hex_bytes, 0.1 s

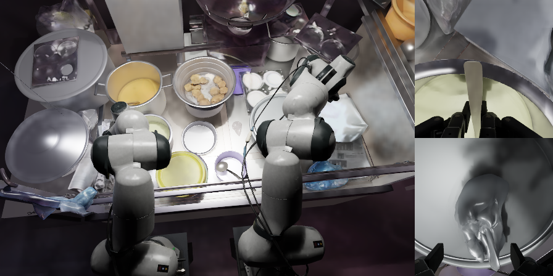R 431 1065 562, -31 93 -22, 59 0 -81, 89. L -409 1226 494, -6 100 -6, -70 0 72, 18. Camera 1347, -1 92 39, 100 1 0

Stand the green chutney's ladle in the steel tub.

8008008008008008000038267F97A4800800800FF9
